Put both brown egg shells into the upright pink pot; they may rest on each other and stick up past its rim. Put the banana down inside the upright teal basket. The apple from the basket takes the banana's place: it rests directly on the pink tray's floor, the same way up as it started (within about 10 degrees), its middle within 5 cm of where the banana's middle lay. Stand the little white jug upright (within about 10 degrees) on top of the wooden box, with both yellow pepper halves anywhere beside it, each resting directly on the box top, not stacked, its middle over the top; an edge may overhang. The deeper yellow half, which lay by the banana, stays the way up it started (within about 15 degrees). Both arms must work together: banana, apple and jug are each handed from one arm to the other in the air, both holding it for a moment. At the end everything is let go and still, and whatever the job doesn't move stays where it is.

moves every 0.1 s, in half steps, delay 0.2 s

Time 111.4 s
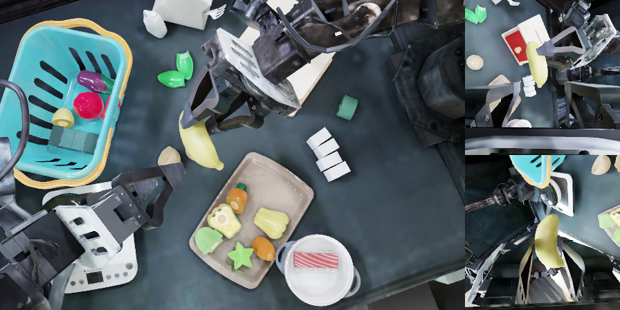C580 R489614280425553461561579490027 L485603264555554563439578486055

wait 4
L519512512499500496500
L539526524496500493500
L533528524
L528532531
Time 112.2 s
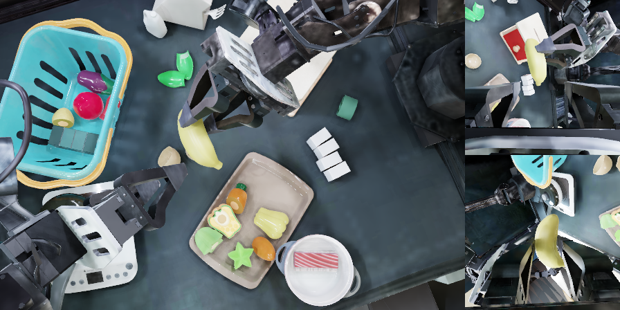C580 R489614280424553461560579490027 L486603264557554563441579486055

L527530527499496499500
L529528528
L524524526
L522516524
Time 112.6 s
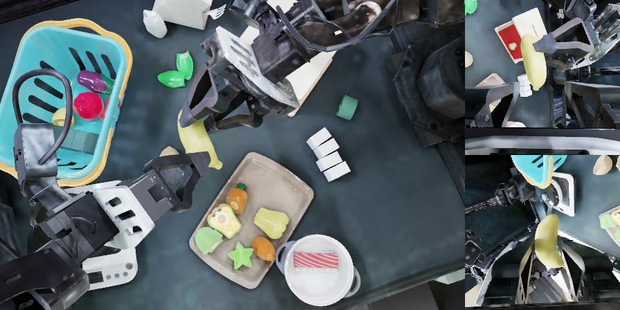C580 R489614280424553461560579490027 L492608268557553562442580485055

L516512523
L518506519
L515504516
L512502516
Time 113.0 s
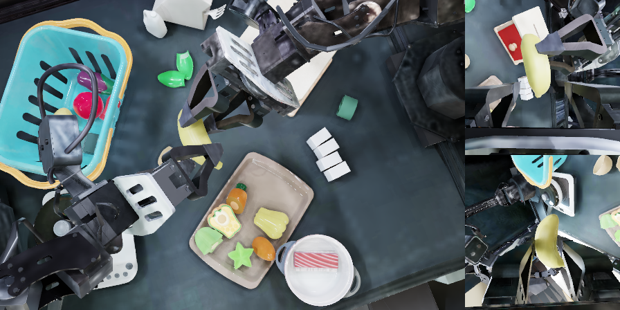C580 R489614280424553461560579490027 L494612271557554562442580485055

L512502516
L512500516
L511498515
L509498510500498497460
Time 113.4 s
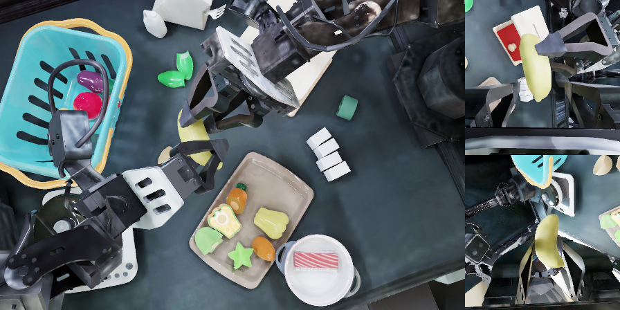C580 R489614280424553461560579490027 L496613272557554562441580485055

L507494507500498497460
L504494507500498497460
R501506499 L505492506500498497477
R499506499 L504492507500498497478
